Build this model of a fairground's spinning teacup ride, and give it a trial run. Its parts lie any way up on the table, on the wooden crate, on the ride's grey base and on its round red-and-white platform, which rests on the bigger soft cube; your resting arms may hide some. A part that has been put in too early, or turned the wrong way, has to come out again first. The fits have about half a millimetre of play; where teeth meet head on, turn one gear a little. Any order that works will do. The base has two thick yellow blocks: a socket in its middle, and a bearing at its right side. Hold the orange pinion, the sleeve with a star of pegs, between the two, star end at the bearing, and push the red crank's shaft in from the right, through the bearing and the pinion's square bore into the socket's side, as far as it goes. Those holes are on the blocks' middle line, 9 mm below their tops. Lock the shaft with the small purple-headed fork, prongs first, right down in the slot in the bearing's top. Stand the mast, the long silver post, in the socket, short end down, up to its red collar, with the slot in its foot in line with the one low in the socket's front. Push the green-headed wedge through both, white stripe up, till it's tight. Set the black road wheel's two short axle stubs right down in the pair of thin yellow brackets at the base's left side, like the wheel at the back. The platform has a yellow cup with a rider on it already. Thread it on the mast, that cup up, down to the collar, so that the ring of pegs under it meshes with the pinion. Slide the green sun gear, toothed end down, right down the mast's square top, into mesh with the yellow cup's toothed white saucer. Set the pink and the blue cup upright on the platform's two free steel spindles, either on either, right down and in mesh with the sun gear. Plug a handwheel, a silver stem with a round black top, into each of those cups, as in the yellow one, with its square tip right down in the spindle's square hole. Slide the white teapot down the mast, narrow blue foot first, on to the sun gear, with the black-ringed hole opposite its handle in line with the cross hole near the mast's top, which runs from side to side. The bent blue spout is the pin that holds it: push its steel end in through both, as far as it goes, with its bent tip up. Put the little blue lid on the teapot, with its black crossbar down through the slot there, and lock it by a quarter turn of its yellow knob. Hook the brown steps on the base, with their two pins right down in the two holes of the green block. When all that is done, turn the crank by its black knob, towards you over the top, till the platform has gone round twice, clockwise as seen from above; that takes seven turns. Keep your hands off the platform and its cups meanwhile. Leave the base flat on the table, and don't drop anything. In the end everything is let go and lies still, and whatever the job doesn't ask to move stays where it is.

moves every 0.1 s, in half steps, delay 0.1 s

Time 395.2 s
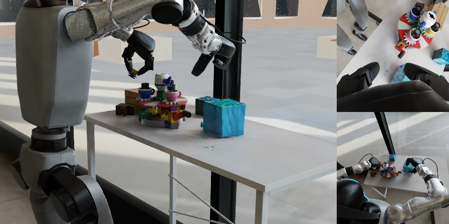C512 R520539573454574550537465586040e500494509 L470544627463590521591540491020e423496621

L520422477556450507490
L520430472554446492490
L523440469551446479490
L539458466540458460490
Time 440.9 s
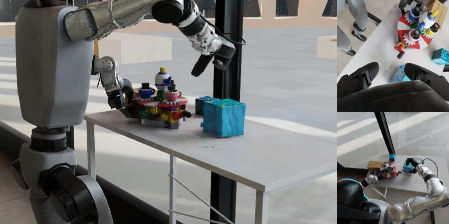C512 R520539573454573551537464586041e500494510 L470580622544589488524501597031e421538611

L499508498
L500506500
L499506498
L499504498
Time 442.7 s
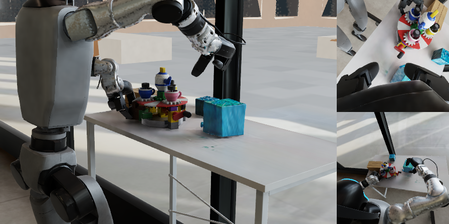C512 R520539573454573551537464586042e500494510 L470582622544589489525500597031e421539610

hold
L500500500500500497527
L500500500502500499527
L500500500500500500523
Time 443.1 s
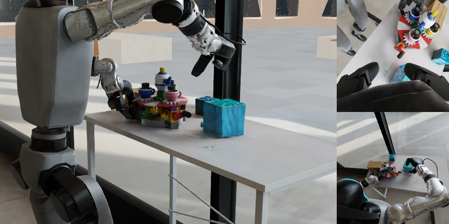C512 R520539573454573551537464586042e500494510 L470582621544589488525501597037e421539610

L501498504503500500514
L500498506503500500510
L500498506503500500508
L500498506502500499506
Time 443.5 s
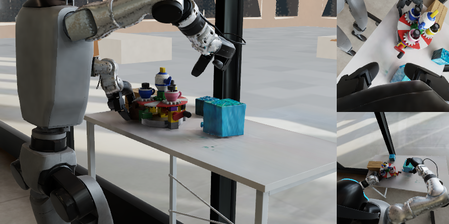C512 R520539573454573551537464586042e500494510 L470582621544589487525501597045e421539610

L501498507502498499506
L501498504502500499505
L501498502502500499505
L502498499500500500505
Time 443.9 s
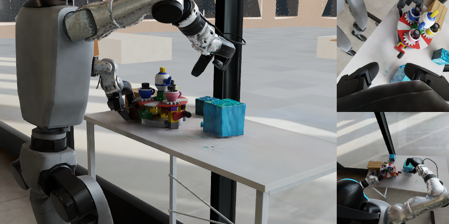C512 R520539573454573551537464586042e500494510 L469582622544589488525501597046e420539610

L502498499500500500505
L500500500500500500505
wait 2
L496488501
L489476502
L483466505
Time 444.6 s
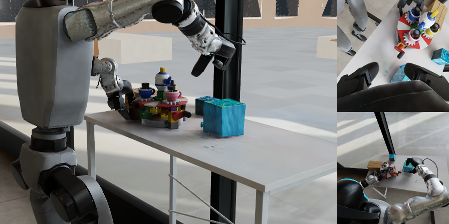C512 R520539573454573551537464586042e500494510 L469580622544589489525500597047e420538611

L479464503
L473466508509502498500
L467466513517506498500
L460464524533512498460
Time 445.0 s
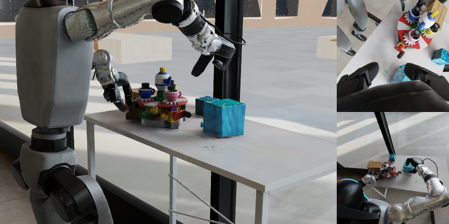C512 R520539573454573551537464586042e500494510 L465574624544589492525496597047e416537613

L457460530543516497460
L455456534557522501460
L460454533565526502476
L471454528572532503489
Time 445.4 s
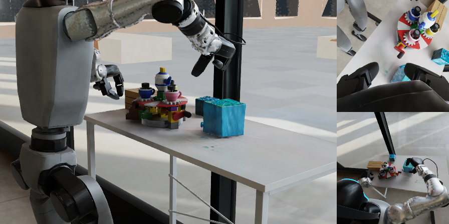C512 R520539573454573551537464586042e500494510 L456568630544588516536466587001e406533616

L479456524575536506500e461482505
L494464511572542509500e473486502
L504464505573546511500
L516474488570550513500
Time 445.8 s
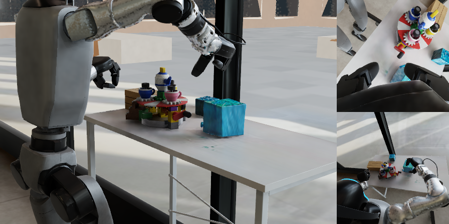C512 R520539573454573551537464586042e500494510 L453563634547579539553439559000e401530617

L523484477568552514500
L527498461564556518500e508502501
L527508452564556521500e510506499
L531516441561558521500
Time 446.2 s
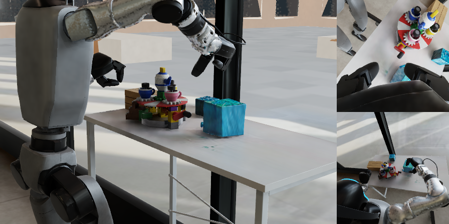C512 R520539573454573551537464586042e500494510 L457561632556565551570429513000e403528619

L531524435558558524500
L524536431556554525500
L519544430555552526500
L513550433551546525500e528520489
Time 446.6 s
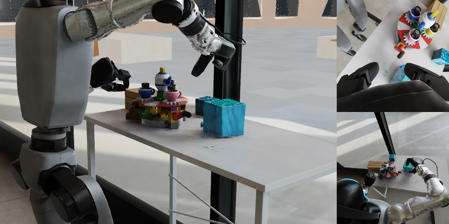C512 R520539573454573551537464586042e500494510 L463564621569554549572444460000e410529618

L508550440548544524500e524520487
L507548441547542520500
L505548442546542519500
L503550449541536517500
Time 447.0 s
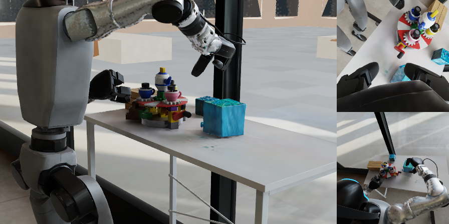C512 R520539573454573551537464586042e500494510 L466570614574550545565463433000e415532616

L503550458541532517500
L513544481529522512500
L522538504519512507500e505520482
L527532519510504505500e497520484
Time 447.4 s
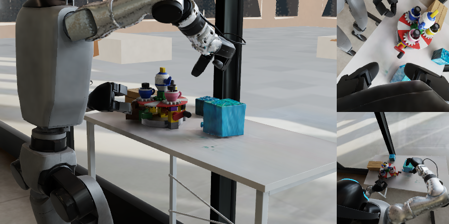C512 R520539573454573551537464586042e500494510 L469576608579547541553482417000e421535613

L528524520505502503500
L523514517
L513512515
L505510512
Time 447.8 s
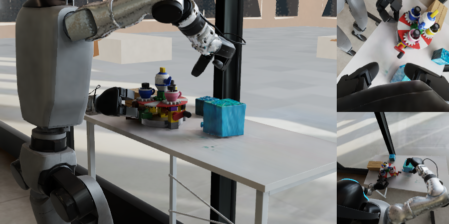C512 R520539573454573551537464586042e500494510 L474579610579546540551485415000e422537611

L500508506
L495508504
L495506504
L495506504
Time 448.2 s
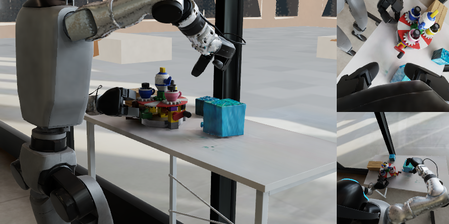C512 R520539573454573551537464586042e500494510 L474579611579546540551485415000e422538611

L495506504
L495506504
L497504503
hold
hold
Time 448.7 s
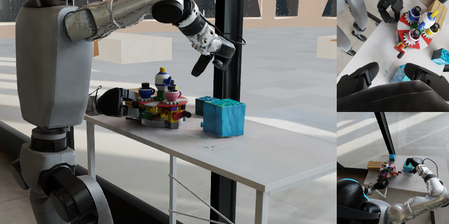C512 R520539573454573551537464586042e500494510 L474580611579547541552486416000e422538611

hold
L501502502
L503500503
L505500503
L508498503
L510496505
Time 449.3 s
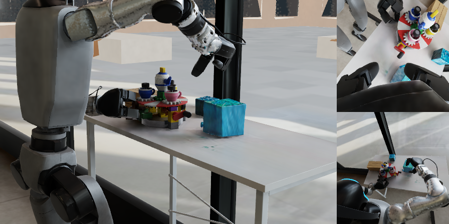C512 R520539573454573551537464586042e500494510 L474581611578547541552486416000e422538611

L510496505
L514496507
L518494508
L519494510
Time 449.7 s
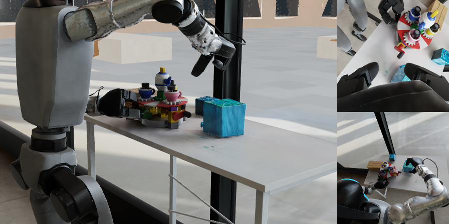C512 R520539573454573551537464586042e500494510 L475581612578548540552486416000e423538610

L519494510
L518494508
L500500500500500500500
L500500500
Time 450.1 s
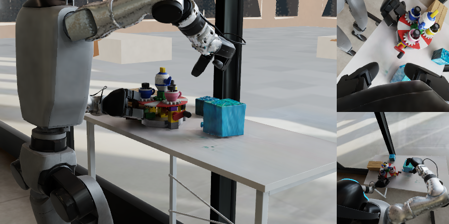C512 R520539573454573551537464586042e500494510 L477581613578548540552486416000e424538609

hold
L503498500
hold
hold
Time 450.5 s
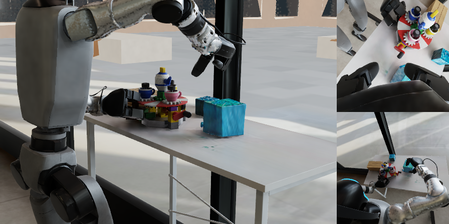C512 R520539573454573551537464586042e500494510 L477581613578548540552486416000e424538609

L503494500500498497500
L501488502502498496500
L504488505
L508490506
L511492506
L512492505
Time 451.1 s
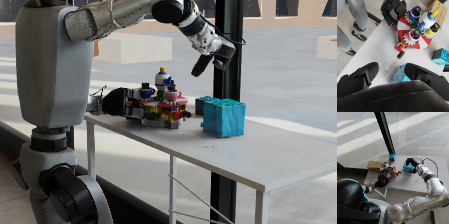C512 R520539573454573551537464586042e500494510 L477580614578547542553486416000e424538610

L514492507
L514492507
L514492507
L512492508
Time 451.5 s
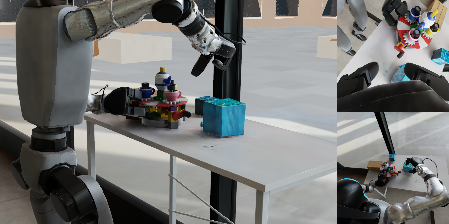C512 R520539573454573551537464586042e500494510 L478580614578547541553486416000e424538610

L511492506
L508492506
L508492503
L507494505
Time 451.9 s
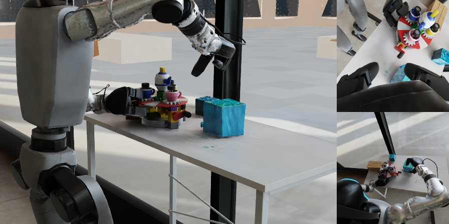C512 R520539573454573551537464586042e500494510 L479580615578547541552486416000e425538609

L507494505
L507492505
L505494503
L504494502
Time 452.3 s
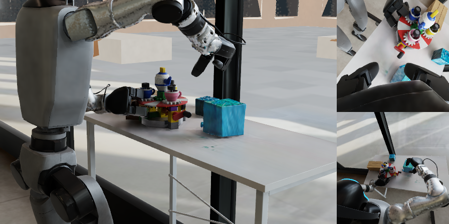C512 R520539573454573551537464586042e500494510 L480580615578547541552486416000e425538609

L503496503
hold
L503498503
L501498502
R498508504500504500486 L490500495
R497514508500510497486 L481500490
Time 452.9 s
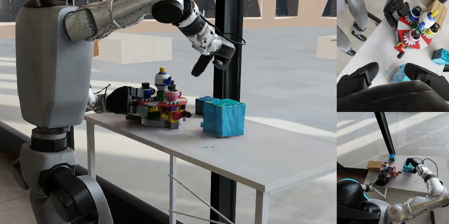C512 R520539573454573551537464585042e500494510 L480579615578547541553486416000e425538610

R495528515502518496491 L466500479
R490538519502524493495 L454506469
R490550525503534492500 L442498476490500504500
R487556527504538489500 L437490489480496507500
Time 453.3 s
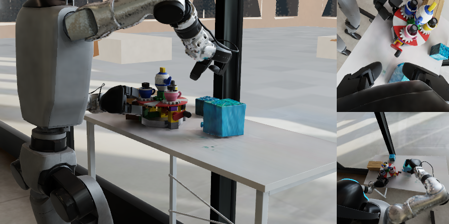C512 R520543577463574556545461581033e501495513 L475578614578546543554486417000e422536612

R488566532505546488500e519538552 L432476507464490513500
R486566536508550485500e520552565 L431466515452488515500
R487566540508554482500 L432464520448486516500
R490564540508556479500 L438464514447486515500
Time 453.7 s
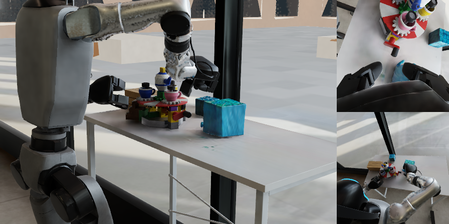C512 R517556583483574565561456566033e504502523 L463573618570558540563476426000e413528619

R496554532507550483500 L445468511450488512500
R504540523507542483500 L448472511452490512500
R509520513505530488500 L469486501468496506500
R507514508503518492500 L485496492483500505500
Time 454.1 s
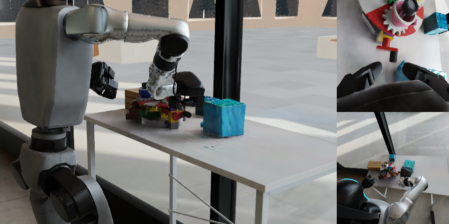C512 R514567589507572569572448547033e503515534 L453567622562572530571463440000e404518622

R509502508503512492500 L498504486493502501500
R505498514505508490500 L496504490
R502498514503506492500 L495504494e486506496
R505494514503506492500 L495504494e486504496
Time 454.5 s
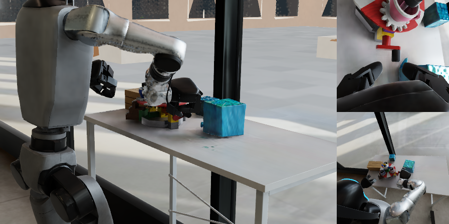C512 R514571589514572568575447540032e501524533 L453567622562574527572461442000e402517622

R506492510502502493500 L498500494
R504494505
R500492503 L497502497
R498496501 L497502497
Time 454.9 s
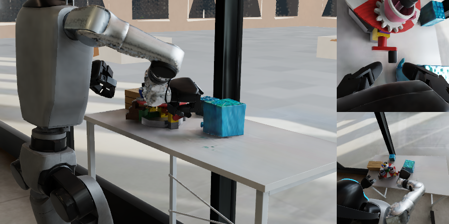C512 R516570590518571568575445537032e500527533 L452567621562574526571461442000e401517622

R498496501 L496502498
R497496503 L497502500
R497496503
hold
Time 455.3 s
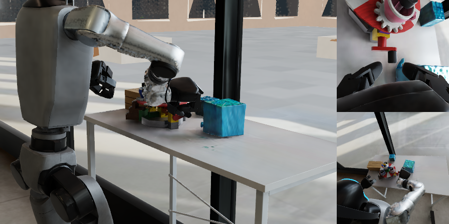C512 R515570590518571568574445538032e500527532 L452567621562574526571461442000e401517622

hold
hold
hold
R502506506
R504512510
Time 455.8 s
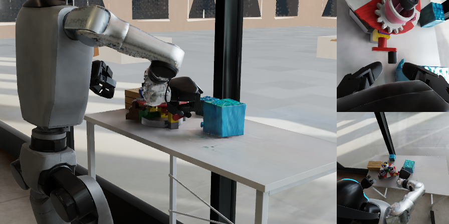C512 R515570591518571569574444538032e500527533 L452567621562574526571461442000e401517622

R505518514
R506520513
R504518507e487526501
R504516505e486528496
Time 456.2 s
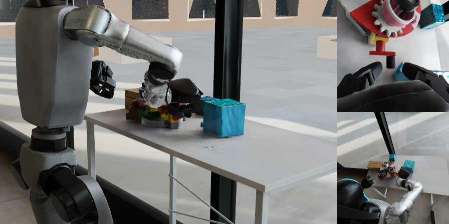C512 R516572593518570569573444538032e499529535 L452567621562574526571461442000e401517622

R505510509
R508506515
R505514509
R504516507
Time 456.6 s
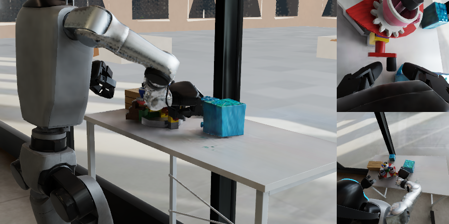C512 R516574595518570569573444538032e497532535 L452567621562574526571461442000e401517622

R501512504
R500508500e493514498
R499506498498500501469e493512495
R500502500500502500469
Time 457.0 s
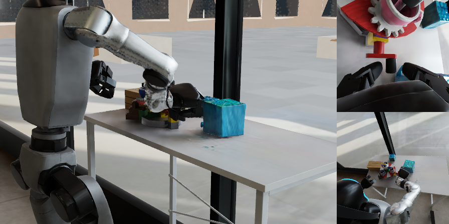C512 R517575595518570569574444538028e496533536 L452567621562574526571461442000e401517622

R497500503501500502479
R497500503503500500488
R497500503503500500488
R497500503501500502488
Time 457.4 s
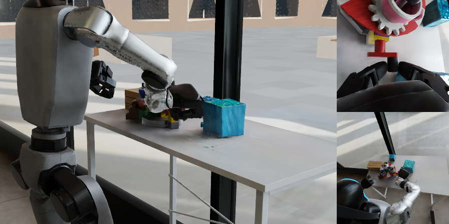C512 R517575595519571568574444538016e496534535 L452567621562574526571461442000e401517622

hold
hold
hold
hold
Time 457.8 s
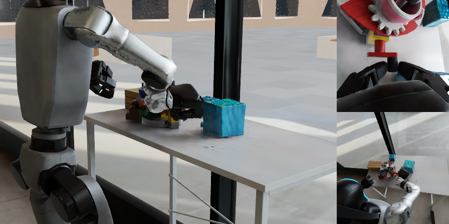C512 R517575595519571568574444538016e496534535 L452567621562574526571461442000e401517622

R496496498
R496490495
R491484492
R486480491
R477482486e497512479
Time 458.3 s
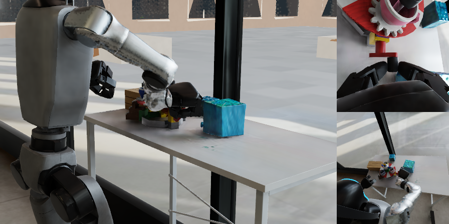C512 R515573594518570569574444538016e496534534 L452567621562574526571461442000e401517622

R471486483e492520475
R469494482
R469504482
R473516484
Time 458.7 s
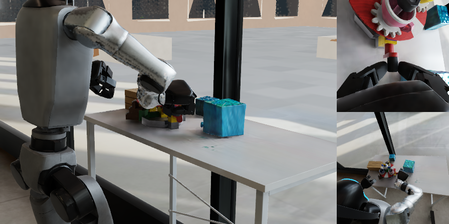C512 R511572592518570569575445537016e495537531 L452567621562574526571461442000e401517622

R475526487e476532484
R485534492e474534488
R498538494
R510536502
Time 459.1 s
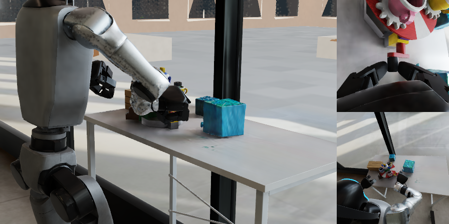C512 R507577590518570569575445537016e491541529 L452567621562574526571461442000e401517622

R515534505
R523526511
R532518515e489508512
R533504516e495502512
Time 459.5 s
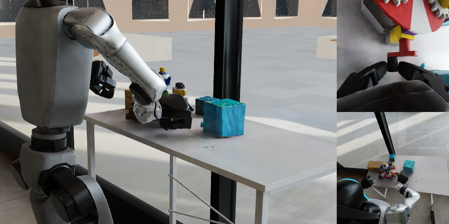C512 R510582592518571569575445537016e490543531 L452567621562574526571461442000e401517622

R537492515
R530480513
R526470512
R512464505
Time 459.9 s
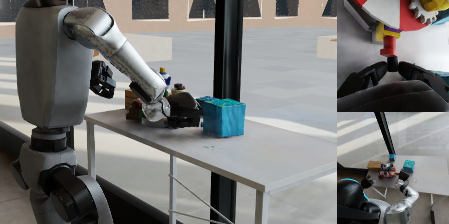C512 R516580595518570569574444537016e490542533 L452567621562574526571461442000e401517622

R503464500
R492464494
R484466490
R474474486
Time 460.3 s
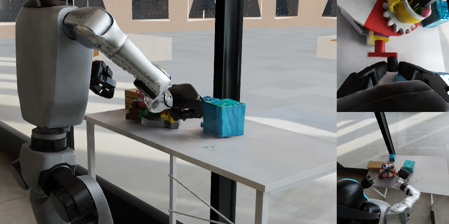C512 R516575595518570569574445537016e492540532 L452567621562574526571461442000e401517622

R469480482
R467494481e483522478
R466504479e476528479
R474514483
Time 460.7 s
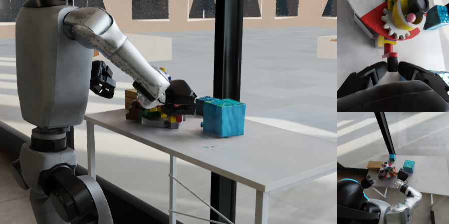C512 R511572592518570569575445537016e491541529 L452567621562574526571461442000e401517622

R477524486
R488532492
R492540494
R502544499
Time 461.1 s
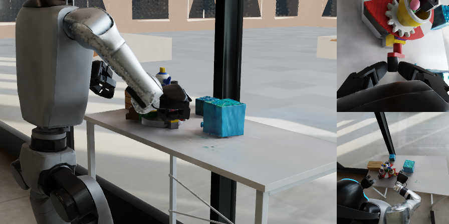C512 R508575591519569570574444536016e488545527 L452567621562574526571461442000e401517622

R508544503
R521532508e489508512
R527522513e495502515
R534506515
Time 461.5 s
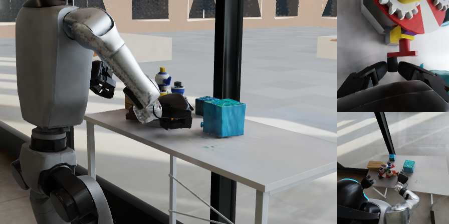C512 R511582592518570569575445537016e487545529 L452567621562574526571461442000e401517622

R534496515
R529482512
R525472510
R517462507
